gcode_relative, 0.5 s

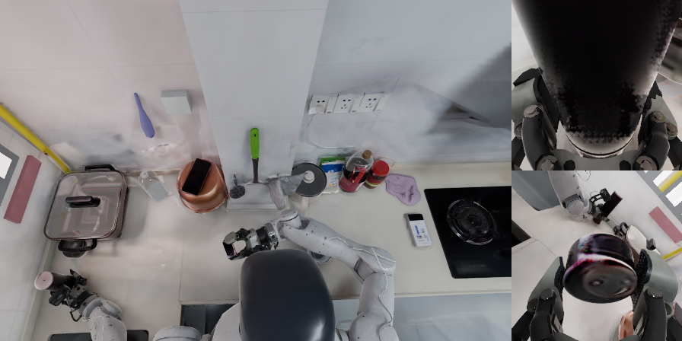R 301 134 266, -34 94 0, 72 26 64, 68. L 248 830 68, 57 82 0, 82 -57 1, 79. Camera 76 33 1307, 46 -1 -89, -4 -100 -1

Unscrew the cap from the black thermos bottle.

T1 G91 G1 X0.0 Y0.0 Z0.0 A0.0 B0.0 C0.0 S27.0
T2 G91 G1 X0.6 Y0.8 Z-4.6 A0.0 B0.0 C0.0 S39.5
